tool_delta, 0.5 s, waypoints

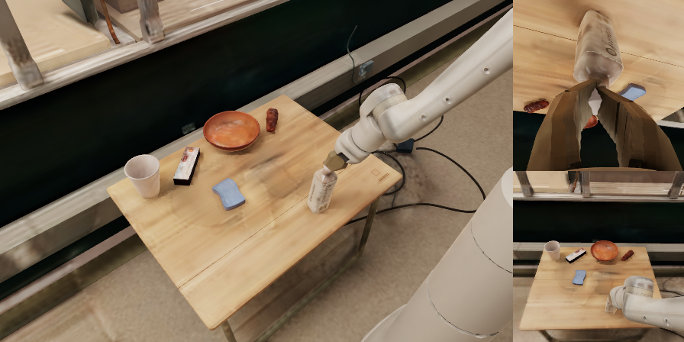R 201 761 732, -37 90 25, -56 0 -83, 37. Camera 952, 0 73 69, 100 0 0

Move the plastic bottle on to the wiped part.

R489500476499500499463
